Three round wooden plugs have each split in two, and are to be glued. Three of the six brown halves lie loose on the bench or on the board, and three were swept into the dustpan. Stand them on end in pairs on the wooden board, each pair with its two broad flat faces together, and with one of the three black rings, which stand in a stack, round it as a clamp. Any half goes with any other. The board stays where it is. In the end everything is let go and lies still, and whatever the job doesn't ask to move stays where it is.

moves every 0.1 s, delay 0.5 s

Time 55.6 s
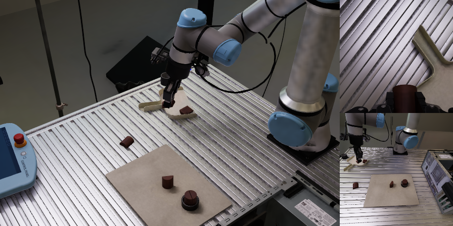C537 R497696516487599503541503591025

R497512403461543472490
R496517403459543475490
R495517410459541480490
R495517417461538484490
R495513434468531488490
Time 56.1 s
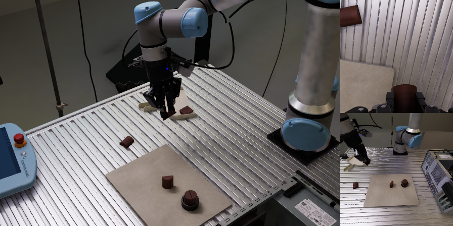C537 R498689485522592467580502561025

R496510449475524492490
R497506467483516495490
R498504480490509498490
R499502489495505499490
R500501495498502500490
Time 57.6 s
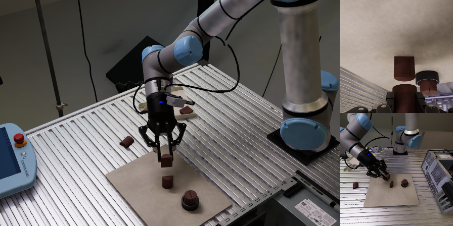C537 R496695452510556418599500513025

R500513499500499500490
R501519498500498499490
R501526496499497499490
R501531495499497499490
R501531494499497500490
R501529494
R501522493
R501517492
R501511492
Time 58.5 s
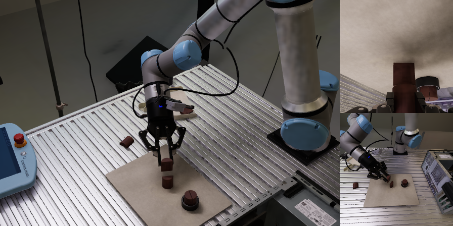C537 R496700451512556418599499514025

R501507492
R501505493
R501504495
R501503496
R500503498
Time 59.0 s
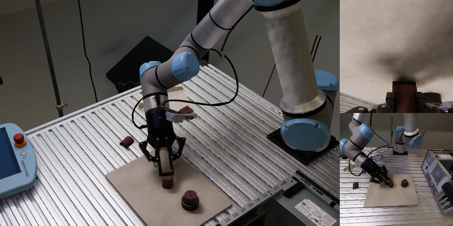C537 R496708449514556418599500516025

R500502499500500500521
R500501499500500500521
R500501499500500500521
R500500500500500500521
R500500500500500500521
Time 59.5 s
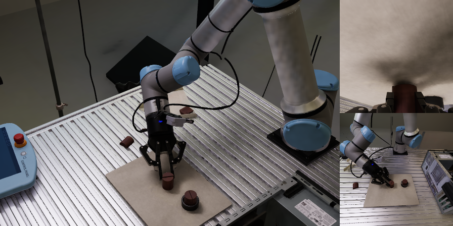C537 R497709447514556418599500516025

R500500500500500500507
hold
hold
R500497501
R500493502
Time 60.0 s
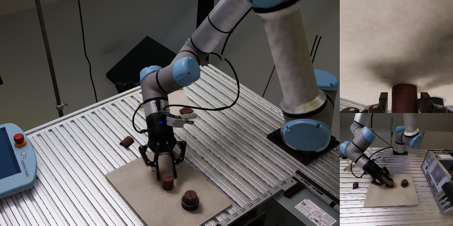C537 R497709447514556418599500516046

R499485506
R498476509
R497470520502501500520
R497466530504502501520
R497471549509505501520
R497476565513507502520
R497484582518510502512
R497490594521511502500
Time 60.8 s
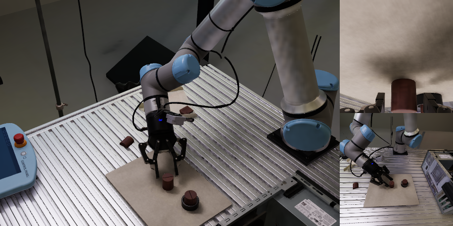C537 R497706449514556418599499516046

R498494602523513501500
R498497607525513501500
R498498610526514500500
R498498611526514500500
R498498612526514499500
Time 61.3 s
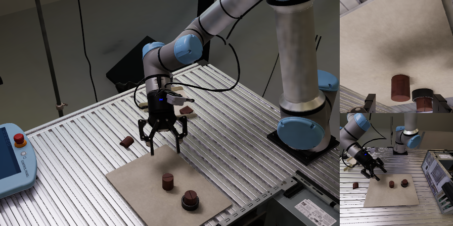C537 R495699466508565425600499510066

R498498613526514498500
R498498613526514497500
R498497613526514497500
R498497613526514496500
R499498613526514495500
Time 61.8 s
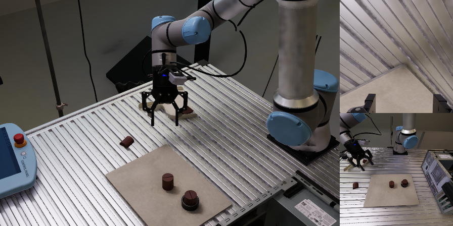C537 R494699501498584445600499494066

R499498613525514494500
R499498613525514494500
R499498606523513494500
R500498599522512494500
R500498580518510495500
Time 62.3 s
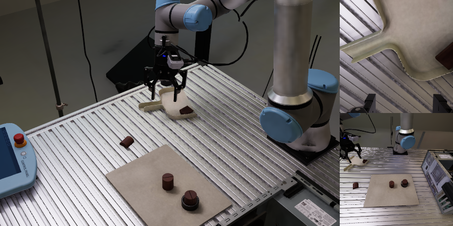C537 R493698531495594468598499481066

R500498563514508496500
R500498541509505497500
R500498525505503498500
R500499514503502499500
R500499508
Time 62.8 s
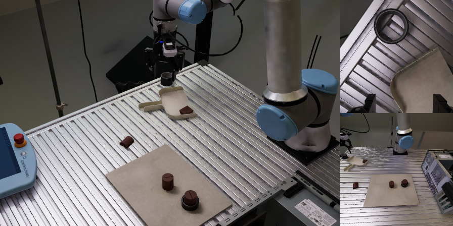C537 R493698562498600492595499468066

R500499505
R500499503
R500499502
hold
hold
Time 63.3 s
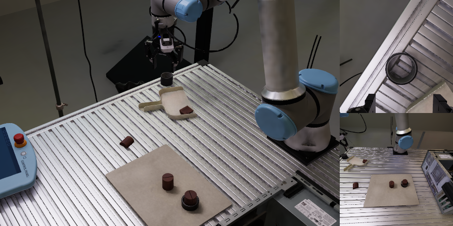C537 R493698572500600499593499464066

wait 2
R501503503
R503506506
R505514512
R507521517
R508528518
R508534518
R507533513
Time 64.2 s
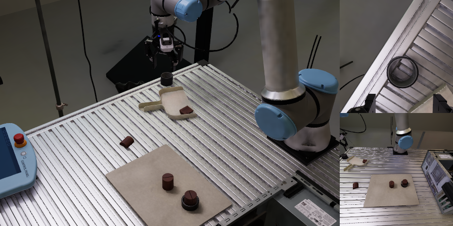C537 R493698573500600500593500463066

R505531508
R503524504
R502517501
R501511500500500500460
R501507499499500500460
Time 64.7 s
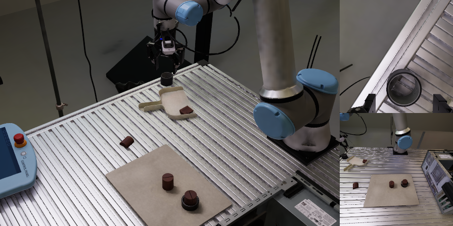C537 R495705578500600500593500464066

R501504499499500500460
R501503499
R501502499500500500460
R501502499500500500460
R501502499500500500460
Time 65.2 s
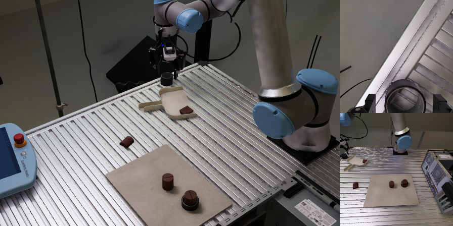C537 R495711580500600500593500463066

R501502498500500499460
R501501498
R501501498
R501497499
R500493500500500500490
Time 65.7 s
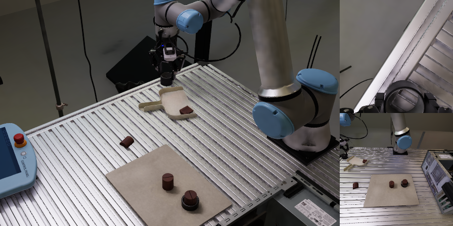C537 R495711580500600500593500463047

R499486491500501500490
R498478482500502500490
R497473460500504501490
R496472440500506500490
R496473419500509500490
R495476403500510500490
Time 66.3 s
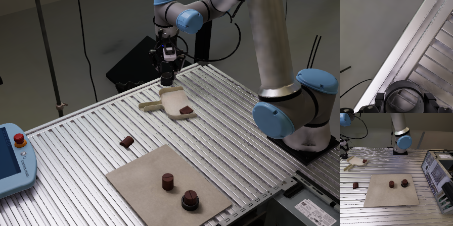C537 R496711579500600500593500463047

R495477393500511500490
R495479387500512500490
R496480384500512500490
R496480383500512500490
R496482382500512500490
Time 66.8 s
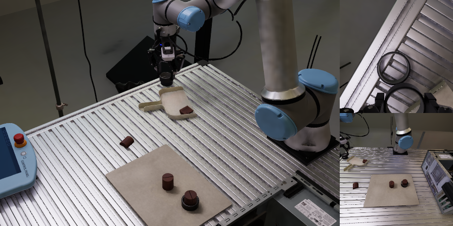C537 R494703564500600500591500458047

R496484382500513500490
R496488382500513500490
R496492382500513500490
R496496381500513500490
R496500381500512500490
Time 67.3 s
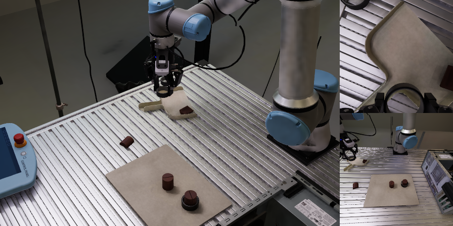C537 R492697527500600500584500446047

R496502381500512500490
R496504381500512500490
R495504381500513500490
R495505381500513500490
R496504388500512500490
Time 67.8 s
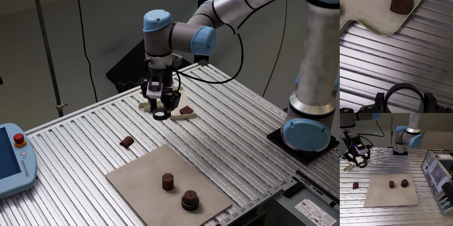C537 R491695491500600500576500435047

R496504395500511500490
R497503416500509500490
R498503434500507500490
R499502456500504500490
R500501473
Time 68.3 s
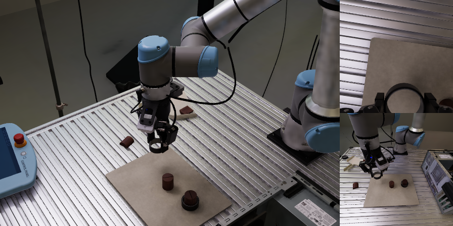C537 R490696456501600500567500426047

R500500485
R500499493
R500499496
hold
hold
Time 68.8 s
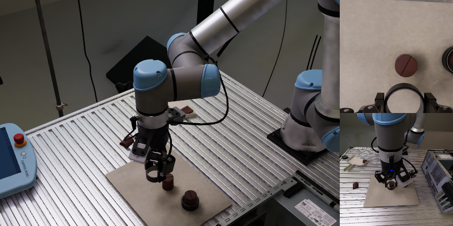C537 R489697439501600500562500421047

hold
hold
hold
R502501504
R505501506
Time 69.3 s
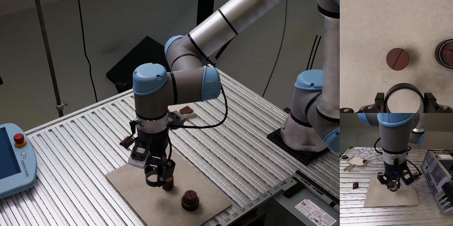C537 R489697436501600500562500421047

R511503513
R517505519
R521507524
R524510526
R521514523
R517516519
R512521513
R507524508
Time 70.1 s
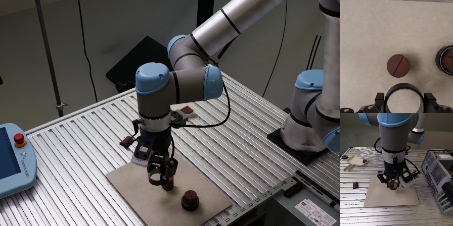C537 R493698440501600500562500421047

R504527504
R502530502
R501528501
R500525501
R500519501
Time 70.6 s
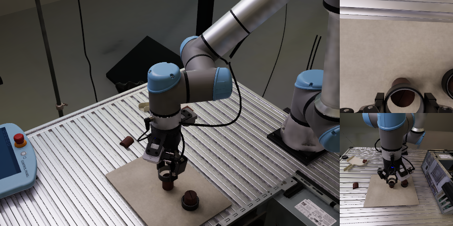C537 R497703446501600500562500421047

R500513501
R500508501500501501514
R500505500500501501513
R500503500500501501513
R500502500500500500513
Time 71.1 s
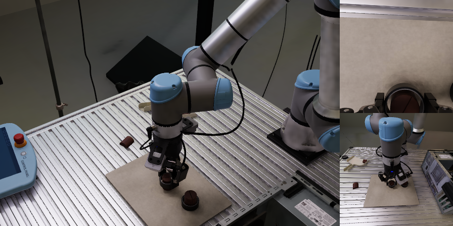C537 R498711446501600500562500421047

R500501500500500500513
hold
hold
hold
R500496500
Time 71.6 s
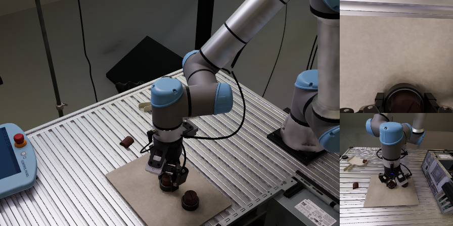C537 R498713446500600500561500421059

R500493501
R500483502
R500473503
R500468515502500497486
R501466527504500495486
R502471550508500490486
R503477570511500485490
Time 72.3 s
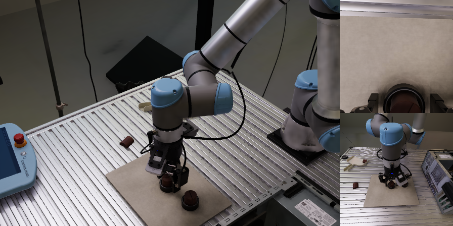C537 R498712446500600500561500421060

R505484588514500481493
R506490601516500479500
R507493609517500477500
R508496613518500476500
R508496615518500475500
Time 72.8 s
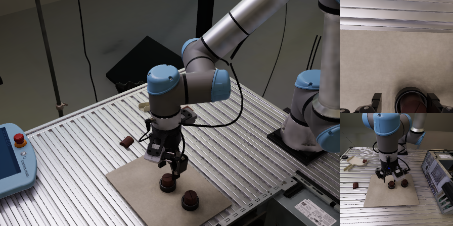C537 R498704454506600504561500421046

R508497616519500475500
R507497609517500477500
R506497601516500478500
R505497581513500482500
R504498564510500486500
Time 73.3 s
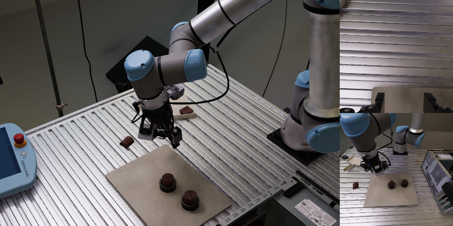C537 R500702489530592524561500421046

R503498542507500491500
R502499525504500495500
R501499513502500497500
R500499507
R500499503
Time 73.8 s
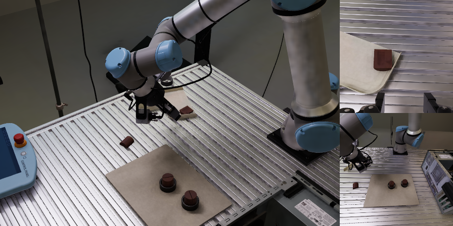C537 R501701515547580536561500421046

R500499502
hold
hold
hold
hold
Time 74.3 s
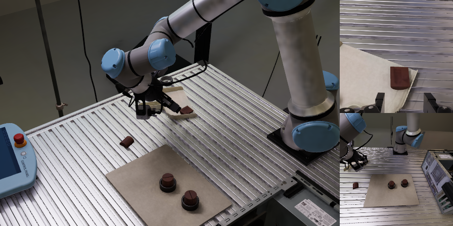C537 R502701521551577539561500421046

hold
R503500502501500501500
R506500505503499502500
R515499511506498505500
R522497517510498508500
R527499521512497510500
R531501524514497512500
R526508520512497510500
R521513516509498508500
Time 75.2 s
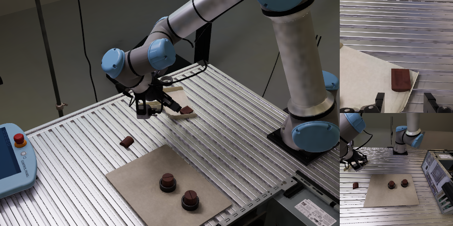C537 R503701523550576541562502421046

R514520510506499505500
R508524506504499503500
R505525503
R503526501
R502522500
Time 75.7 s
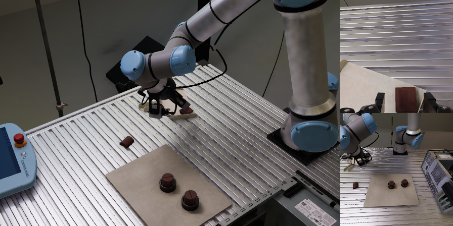C537 R510702528542575551563516424046

R501518500
R500513500
R500509500
R500506500500500501460
R500504499500500501460
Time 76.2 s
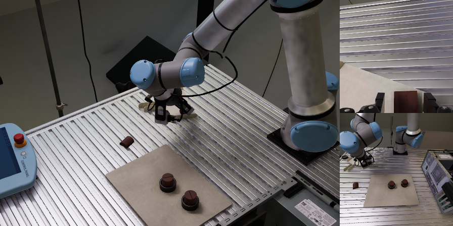C537 R512709530539575554563521425046

R500502499500500500460
hold
R501501499500500500462
R501501499499500500473
R501501499499500500476
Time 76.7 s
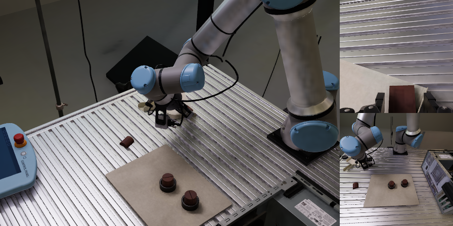C537 R512712530539575554563521425046

R501501499499500500476
R500497499500500500476
R500493500
R498483495498499502490
R495474491496498505490
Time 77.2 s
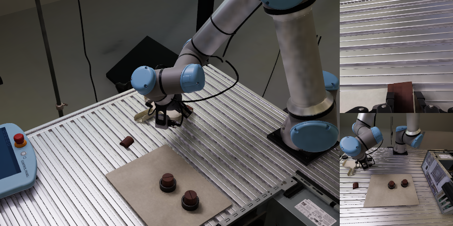C537 R512712530539575554563521425025

R488463476488496512490
R482456462481494518490
R475451443471491526490
R469448429464490533490
R463452418459489538490
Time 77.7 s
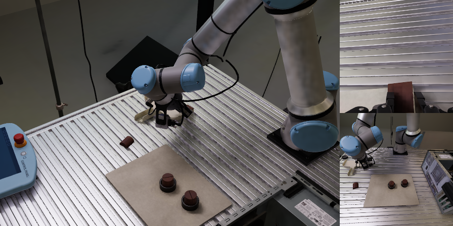C537 R512710530539575553563520425024

R460457411456489542490
R458473407454489544490
R457487405452490544490
R456505405452491545490
R456518405451492545490
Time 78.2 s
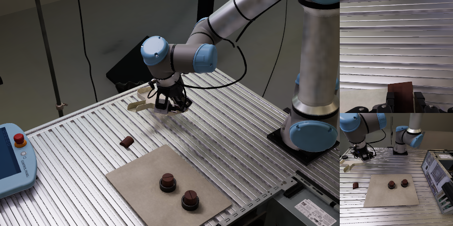C537 R505696512511595528564514425024

R461525413455494541490
R466529421459495537490
R477528439468496528490
R485527454476497521490
R492523471485498513490
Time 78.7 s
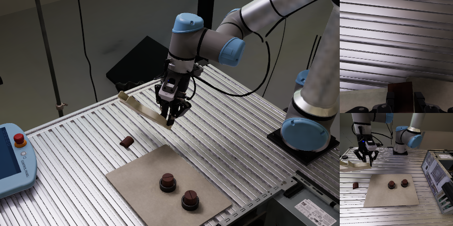C537 R491695483467592477567505426024

R496521483491499508490
R499516491496500504490
R500513496
R500509498
R500505499
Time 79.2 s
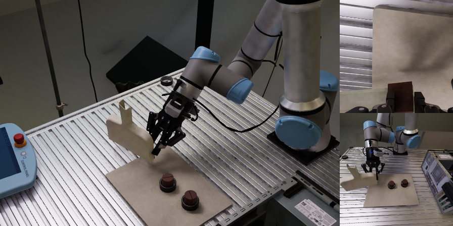C537 R484704466446567449569501428024

R500503499500500500522
R501503499500500500522
R501502499500500500522
R501502500500500500522
R501502500500500499521
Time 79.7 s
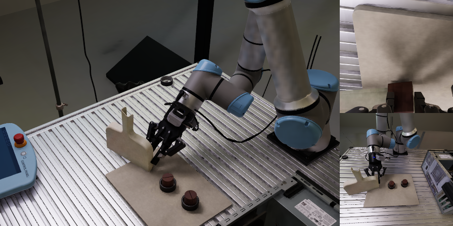C537 R484708464444564448569501427024

R500500500500500500508
hold
hold
hold
hold
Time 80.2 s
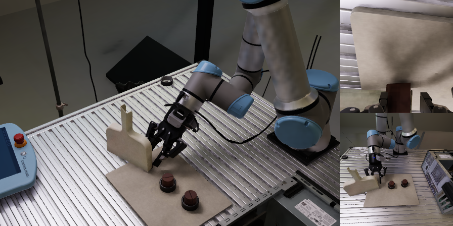C537 R484708464444564448569501427046

hold
hold
R499499499499500501500
R498498499
R498497498498501501500
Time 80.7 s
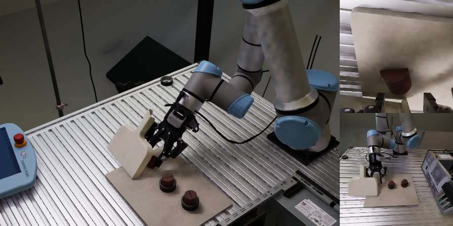C537 R484708464444564448569501427046

R497497498
R497497498
R497498498498501501500
R497498498
R497498498498501501500
R497498498
R497498498498502501500
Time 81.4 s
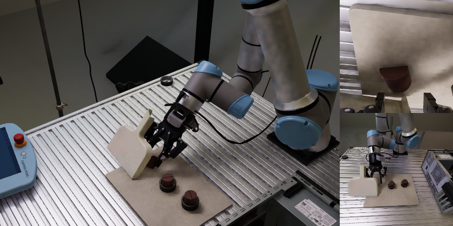C537 R483708464443563447568500427046

R497497497
R497497497
R498498497
R498498498499501501500
R498498498
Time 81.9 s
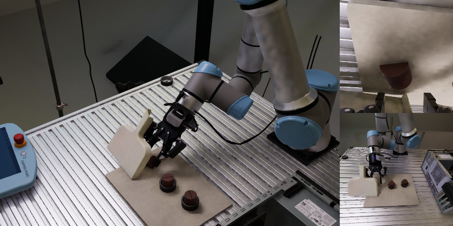C537 R482707463442562447567499426046

R497498498498501501500
R497498498
R497498497498501501500
R497497497498501502500
R498498498
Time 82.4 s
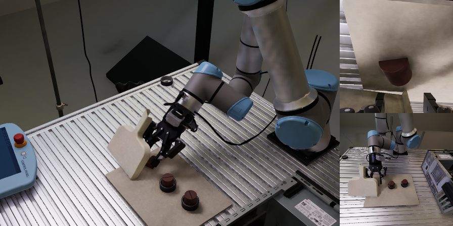C537 R482706462441561447566499425046

R498498498
R498498498498501501500
R498498498
R498498497498501501500
R497497497
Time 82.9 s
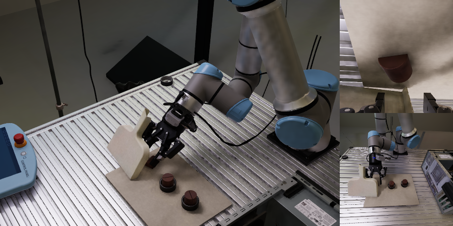C537 R481705462440559446566498425046

R497497497498501501500
R497498498
R498498498498502501500
R498498498
R498498498
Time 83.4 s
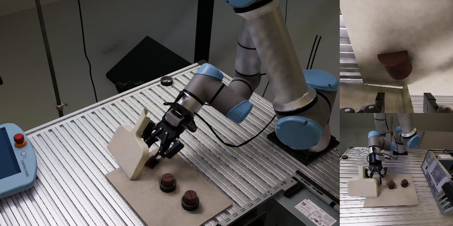C537 R480705461439557446565498424046

R498498497499501501500
R497498497498501501500
R497498497
R497498498
R497498498499501501500
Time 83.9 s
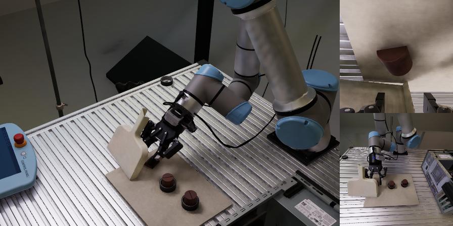C537 R480704461437556446564497423046

R498498498499501501500
R498497498498501501500
R498497497
R497497497498501501500
R497497497498501501500
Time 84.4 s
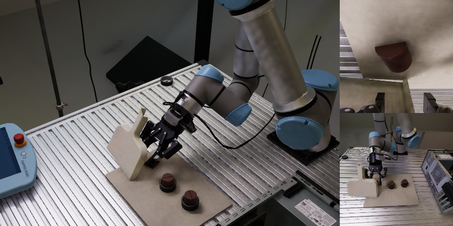C537 R479703460436555445563496423046

R497498498
R497498498499501501500
R498498498499501501500
R498498498499502502500
R498498497
